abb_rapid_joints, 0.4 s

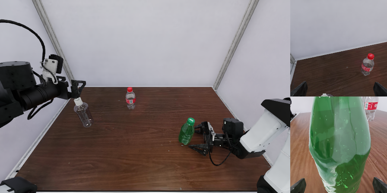R joints 6 106 15 58 -66 -29, 249 -219 40, 23 94 -23, 97 -25 -4, 93. L joints -20 55 51 -10 -5 1, 336 298 313, 94 -23 -25, -25 -97 -5, 93. Camera -80 7 575, 77 0 -63, 0 -100 0
T_ROB_R: MoveAbsJ [6.4,106.5,15.1,58.2,-66.1,-28.5], vmax, fine, tool0;
T_ROB_R: g_MoveTo 93.0;
T_ROB_L: MoveAbsJ [-19.6,55.3,51.1,-10.5,-5.4,1.3], vmax, fine, tool0;
T_ROB_L: g_MoveTo 93.0;

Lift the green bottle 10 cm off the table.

T_ROB_R: MoveAbsJ [9.8,112.1,17.3,68.1,-65.5,-23.3], vmax, fine, tool0;
